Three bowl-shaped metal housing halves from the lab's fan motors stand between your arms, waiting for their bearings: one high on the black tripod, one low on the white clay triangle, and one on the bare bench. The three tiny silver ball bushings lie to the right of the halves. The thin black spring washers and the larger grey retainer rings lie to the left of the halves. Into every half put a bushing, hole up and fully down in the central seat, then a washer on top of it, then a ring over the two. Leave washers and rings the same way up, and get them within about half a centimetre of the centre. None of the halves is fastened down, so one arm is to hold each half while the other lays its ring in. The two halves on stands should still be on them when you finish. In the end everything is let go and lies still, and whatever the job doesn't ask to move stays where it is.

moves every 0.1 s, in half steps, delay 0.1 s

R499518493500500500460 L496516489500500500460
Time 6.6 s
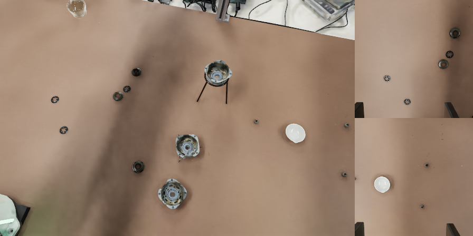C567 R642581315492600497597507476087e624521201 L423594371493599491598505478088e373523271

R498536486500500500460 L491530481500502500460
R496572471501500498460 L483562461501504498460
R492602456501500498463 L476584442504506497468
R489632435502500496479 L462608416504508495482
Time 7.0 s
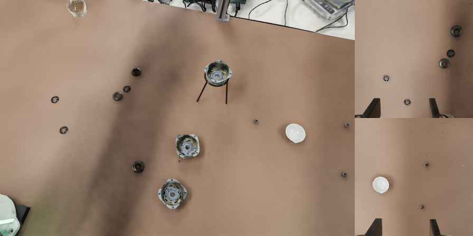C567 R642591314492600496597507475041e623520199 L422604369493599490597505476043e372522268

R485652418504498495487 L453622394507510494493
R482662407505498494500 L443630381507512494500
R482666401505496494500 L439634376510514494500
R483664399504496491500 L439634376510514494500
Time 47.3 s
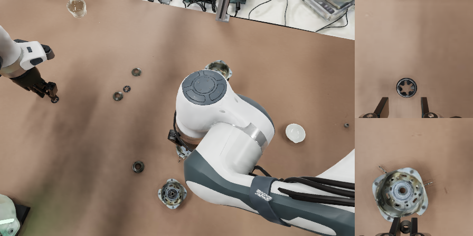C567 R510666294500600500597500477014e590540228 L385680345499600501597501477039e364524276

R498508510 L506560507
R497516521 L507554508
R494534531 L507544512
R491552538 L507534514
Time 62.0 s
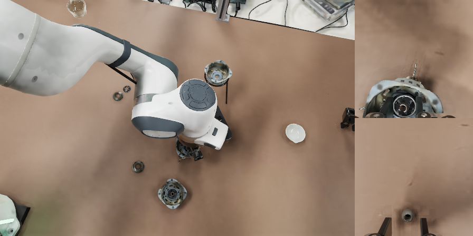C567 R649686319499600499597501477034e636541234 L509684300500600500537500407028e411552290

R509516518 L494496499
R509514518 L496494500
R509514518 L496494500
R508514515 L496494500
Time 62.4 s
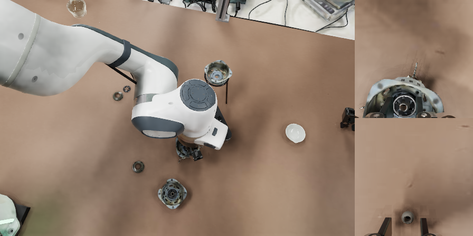C567 R649686320499600500597501476034e636541235 L509684300499600500537500407028e411552290

R506512511 L496494500
R504508506 L496494500
L496496500
L496498498
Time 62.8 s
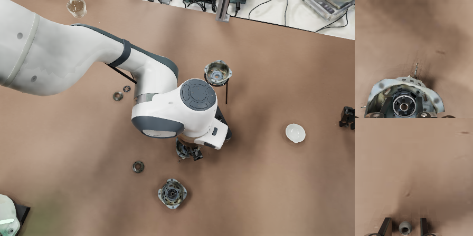C567 R650688322499600500597501476034e636543236 L509684300499600500537500407028e411551289

R500496496 L496500498
R500496496 L495500496
R500496496 L495502496
R500496496 L497500496
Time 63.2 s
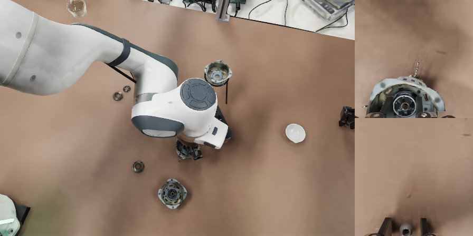C567 R650688322500600500597500477034e636543236 L509684300499600500537500407028e411551289

R500496496
R500496496
R500496496
R500496496
R500496496
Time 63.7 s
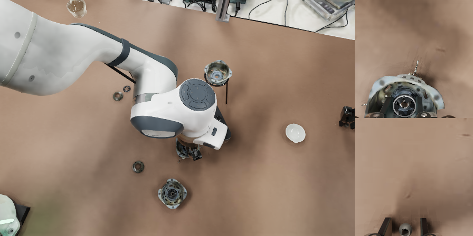C567 R650688322500600500597500477034e636543236 L508684300499600500536500407028e411551289

R500496496
R500496496
R500496496
R498498495
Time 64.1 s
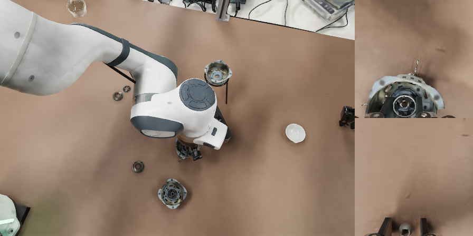C567 R650688322500600500597500477034e636543236 L508684300499600500536500407028e411551289

R498498495
R500500496
hold
hold
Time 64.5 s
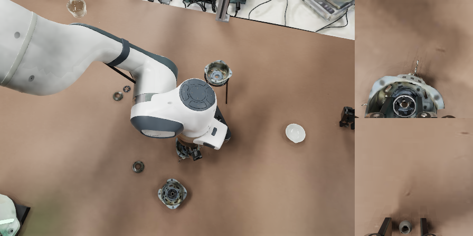C567 R650688321500600500597500477034e636543236 L508684300499600500536500407028e411551289

hold
hold
R500500500500500500466 L500502500501502498514
R500500500500500500466 L500502500501502498506
R500500500500500500466 L500502500501502498506
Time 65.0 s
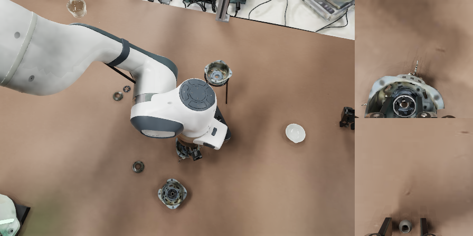C567 R650688321500600500597500477015e636543236 L508684300500600500536500407034e411551289

R500500500500500500483
R500500500500500500486
R500500500500500500486
R500500500500500500486
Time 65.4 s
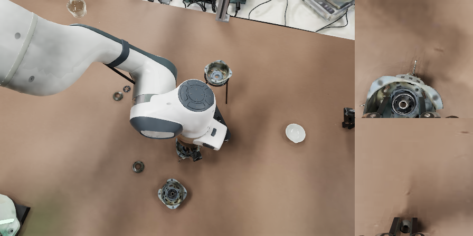C567 R650688321500600500597500477014e636543236 L508684300500600500536500407034e410551289

hold
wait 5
R500480500 L498488499
R500460500 L495474497
R476428504 L495452497
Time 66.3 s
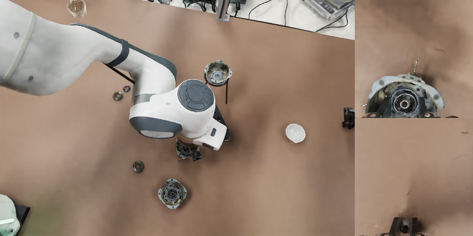C567 R650687322500600500597500477014e635541235 L508683300500600501535501406034e410550289

R451402506 L495434497
R401390513 L473422516496494503500
R358388520 L447420533496488505500
R328402523 L410440564494478504500
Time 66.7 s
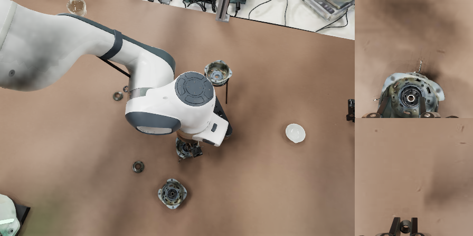C567 R642673325501600501597499476014e631536230 L507674303501600503536502407034e405545288

R314416525 L383462589492472503500
R315428528 L363488604492464503500
R321432533 L361504607491460500500
R325434539 L368514606492458498505
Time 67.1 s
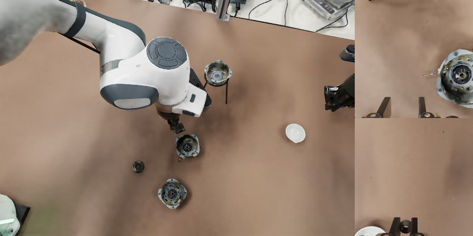C567 R614660327501600501597499477014e622532225 L489670321499600503550503413034e395539288

R327434544 L374518604493456497505
R326432546 L381520603495456497505
R322434549 L384520605495458497500
R321438551 L398520596495462497500
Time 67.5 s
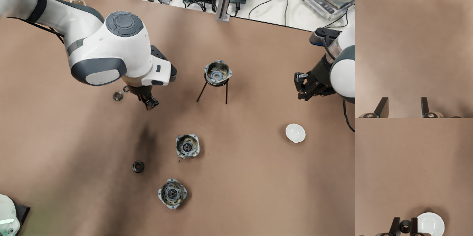C567 R585647332501600501597499476014e614532226 L465675342498600502568503427039e386537291

R320444555 L410522588495466496500
R316452557 L430524569494474495500
R314458561 L448526555494480495500
R322474560496500505490 L472526536494486495500
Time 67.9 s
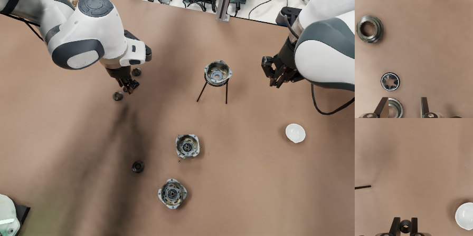C567 R563637336502600502597499476014e607536229 L451677354498600503576504435039e382537293

R329486559496500505490 L490526522494490495500
R354506553494500504490 L507524508492494494500
R373518549494498504490 L518522500492496494500
R403526541494498504490 L524520496492496494500
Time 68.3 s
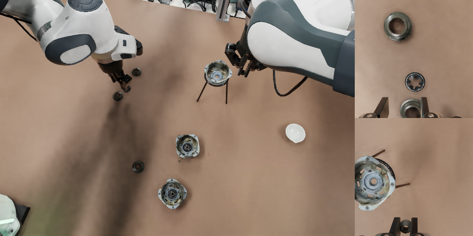C567 R539634341502600501597499476014e598545237 L447678357498600503578504438039e380537294

R428530535 L524518496492496494500
R455524525 L524516496492496494500
R472518518 L523516498492496494500
R481510511 L522514499494498495500
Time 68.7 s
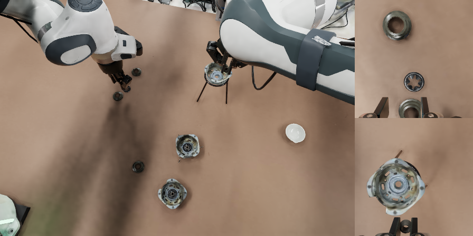C567 R534637344501600501597499476014e595551241 L448679357499600502579502438039e381538295

R485508508 L519512502
R486508507 L516506503
R484508506 L512502503
R484508506 L506498501
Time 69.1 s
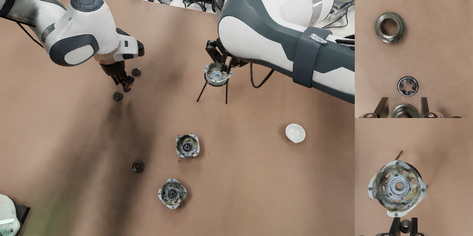C567 R534637344501600500597499476014e594553242 L450681357501600500579499439039e381539297

R489504504 L500494500
R495500502 L496494498
R498496499 L495496497
R501494498 L493496497
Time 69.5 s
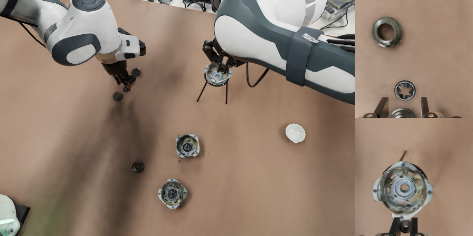C567 R532638345500600499597500476014e593555243 L451681357501600500579499439039e381540297

R502494496 L493496497
R502498496 L493496497
R503498495 L493496497
R503498495 L495496497
R503498495 L495496497
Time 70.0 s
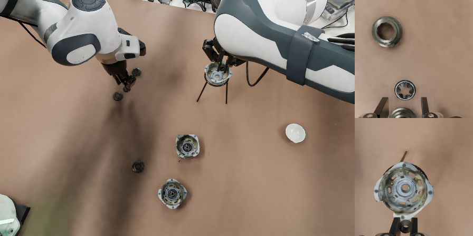C567 R532638345500600500597500476014e593555243 L451681357501600500579499439039e381540297

R503498495 L495496497
R503498495 L496496498
R503498495 L496496498
R503498495 L496494498
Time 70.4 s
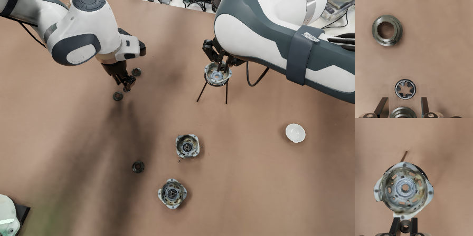C567 R532638345500600500597500477014e593555243 L450681357500600499579499439039e381540297

R503500495 L496496498
R503500495 L496496498
R502500496
hold
hold
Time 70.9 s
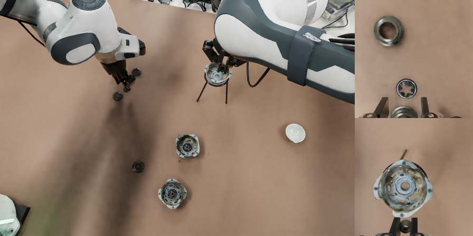C567 R532637345500600499597500477014e593554243 L450680357500600500579500439039e381539297

hold
hold
hold
hold
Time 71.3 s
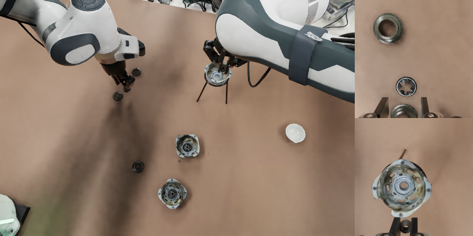C567 R532637345500600499597500477014e594554243 L450680357500600500579500439039e381539297

hold
L504508506
L507514508
L508526511
L510536511
L512546512
L515554511
R498508514 L516552514
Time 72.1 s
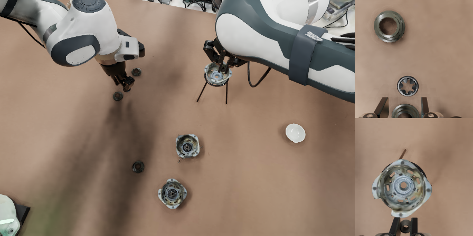C567 R532637345500600499597500477014e594554243 L449683356499600499579500439039e382540297

R497514525 L517550515
R497532539 L517540519
R497548549 L517532519
R497564549 L517528521
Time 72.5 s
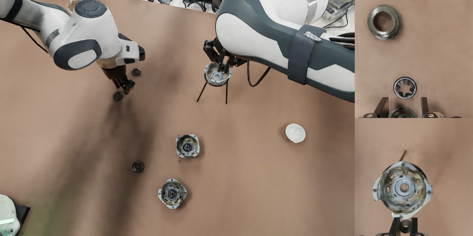C567 R532639346500600499597500477014e593557244 L449685355499600498579499439039e383541298

R495568544 L517526521
R494558537 L517526521
R493548530 L517526521
R493536525 L516526518
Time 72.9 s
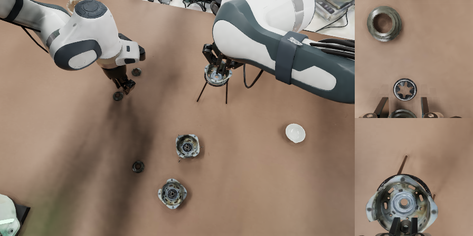C567 R532648350499600498597501477014e592563247 L450686357500600499579500438039e383542299

R494528522 L512522512
R495524520504500495490 L507514508
R496518518504500495490 L503506504
R499520517504500495490
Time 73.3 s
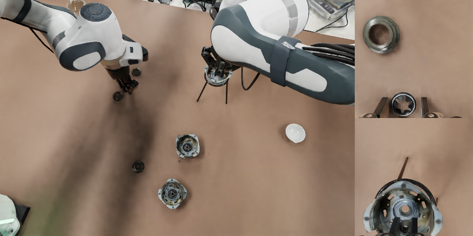C567 R532652350498600498597501476014e592565248 L452689359501600500579500439039e384545302

R499522517504500495490 L497500496
R499522517504500495490 L495500496
R498518514504500495490 L495500496
R498514514504500495490 L495500496
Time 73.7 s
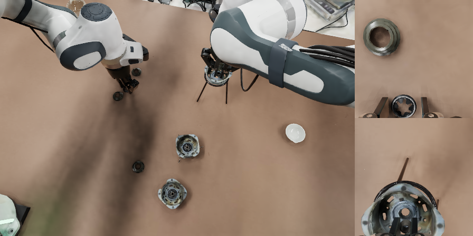C567 R532653351498600498597501476014e592565249 L452689359500600500579500439039e384545302

R498512514504500495490 L495500496
R500510513504500495490 L495500496
R500510513504500495490 L495500496
R499510513 L495502496
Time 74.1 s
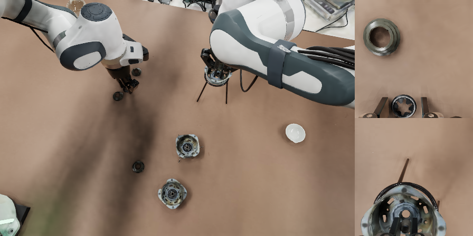C567 R532654351499600498597501476014e591566249 L452689359500600500579500439039e384545302

R499508511 L495502496
R500504509 L495502496
R501502507 L495504496
R503500504 L495504496
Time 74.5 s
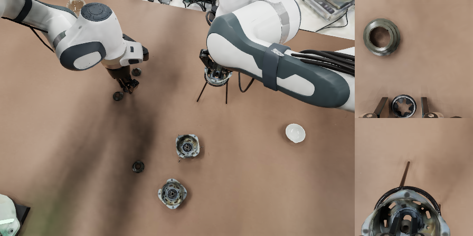C567 R531655352500600500597500477014e590567249 L452689359500600500579500439039e384545302

L495504496
R504498497 L495504496
R502498496 L495504496
R502498496 L495504496
R502498496 L495504496
R502498496 L495504496
R502500496 L495504496
R502500496 L495504496
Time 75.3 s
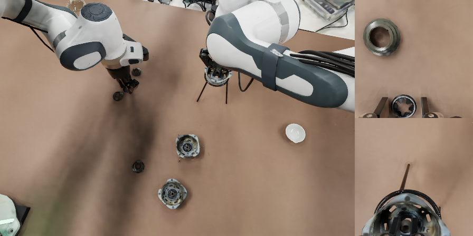C567 R532655353500600500597500477014e590568249 L452689359500600500579500439039e384545302

R502498496 L495504496
R502498496 L495504496
R502500496 L495504496
R502500496 L495504496
R502500496 L495504496
R502498496 L495504496
R502498496 L495504496
L495504496
L495504496
L495504496
L495504496
R501498498500500500514 L495502496499500502461
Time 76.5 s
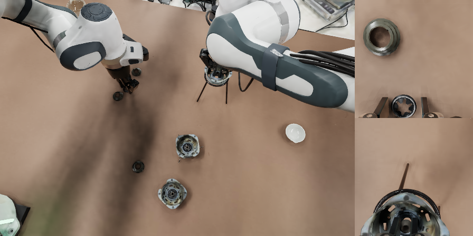C567 R532655353500600500597500476014e590568249 L452689359500600500579500439039e384545302

R501500498500500500507 L495500496499500502461
R501500498500500500507 L495500496499500502463
L497496492497500501472
L497496492497500501472
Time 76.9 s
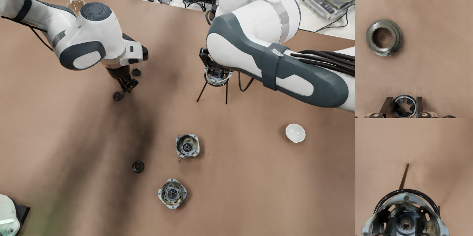C567 R532655353500600500597500476021e590568249 L451689359500600500579500439029e384545302

L497496492497500501472
R503488495 L497496492
R503474493 L497496492
R503450495 L497496492
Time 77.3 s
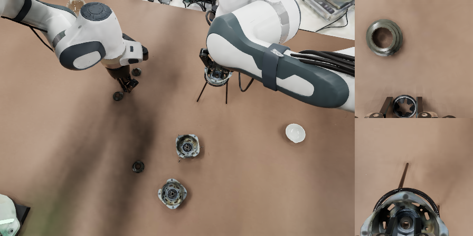C567 R532654352500600500597500476021e591566249 L451689359500600500579500439029e384545302

R503434495 L497496492
R487432467504504497500 L497476492
R469438439509506495500 L497456492
R447474391518512491500 L518418491500502500490
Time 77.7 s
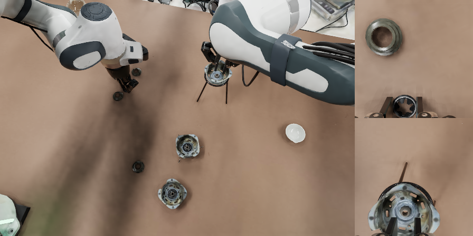C567 R531644350501600501597499475021e591560245 L451689358499600500579500438029e383544301

R433504356526514486500 L538382494501506498490
R430534330533518482500 L579356491502512496490
R435552319536520479500 L612344488502516496490
R446558324541524479540 L639348486503522495490
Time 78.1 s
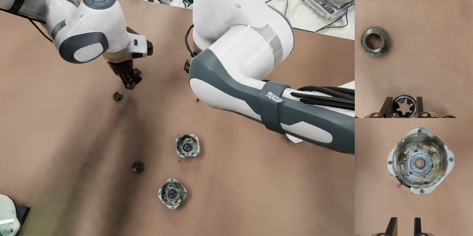C567 R517648325512598516593494464021e586546231 L462671356500600501576501435029e385540296

R449556337543526478540 L656360483503524495490
R446554347545526479540 L665374483501526494490
R438550354547526480540 L669382484501526494490
R431550359546526482539 L674390487499526493490
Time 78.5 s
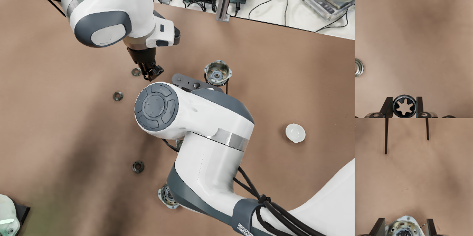C567 R510657301526591533587492452061e579540218 L481654352500600504568503427029e389538292

R430550361544528481527 L681400490497526492490
R426552366542526480513 L680424494494524493490
R420558370541524479500 L675444498494522493490
R418560384537522482500 L657474505494518493490
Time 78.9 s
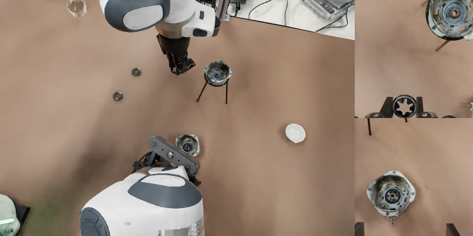C567 R501664272543577547578495438087e566545207 L507639346503600504559502419029e400544291

R413560397531518486500 L637494514496514494490
R420554421525514490500 L603510520497510496490
R429546440519512491500 L577514525499506497490
R445536463513508495500 L549510527
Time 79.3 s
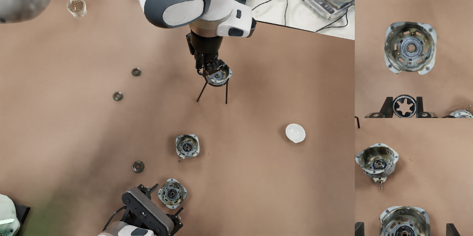C567 R493671256550568554574499432087e556553201 L521640345504600502556500417029e409553293

R454528476508508497500 L531502528
R466520493505506498500 L519494526
R473514501 L511490523
R479510503 L509488522
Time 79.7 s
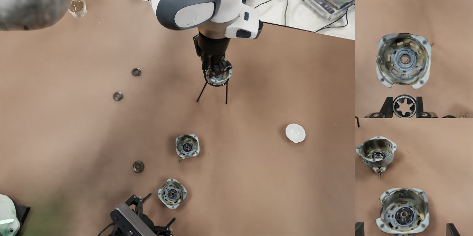C567 R490672254552566555573500431087e552558199 L523641346504600502556499417029e412557294

R481510502 L510490520
R482510500 L510494516
R483512499 L510498511
R486512498 L506502505
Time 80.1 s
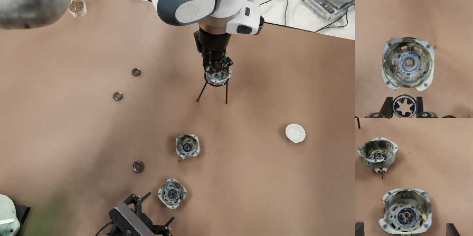C567 R489672255552565555572500431087e551560199 L524639348505600503555500416029e413558294

R488510497 L504502502
R491506496
R496500498
L496498498
